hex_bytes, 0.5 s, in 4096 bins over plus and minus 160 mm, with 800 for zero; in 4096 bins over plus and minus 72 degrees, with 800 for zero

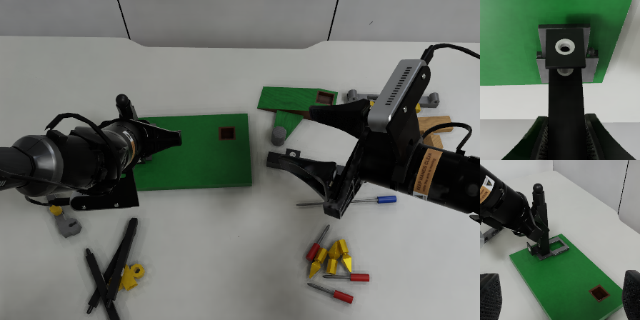R 79 470 278, -83 29 47, 49 1 87, 72. L -169 613 369, -3 77 63, -100 0 -5, 20. Camera 700, 0 89 47, 100 0 0

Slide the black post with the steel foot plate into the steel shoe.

8008008008008008004887917FE85A800800800EC2
